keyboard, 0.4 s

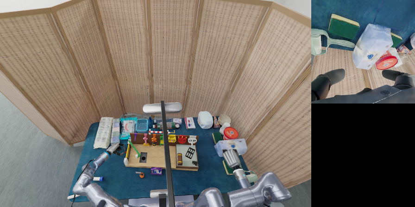R 493 1000 440, 38 82 42, -49 -21 85, 62, tips -15 88 131, -23 143 135, -28 81 85, -45 82 78, -63 85 72. L -284 1164 558, 84 54 -6, 7 1 100, 16, tips -6 94 115, 14 115 144, 16 84 79, 34 90 74, 51 88 66. Camera 1252, -2 73 69, 100 2 0

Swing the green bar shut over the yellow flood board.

R> z6 L> d21 r44 s6 i5 e5 j11 z7
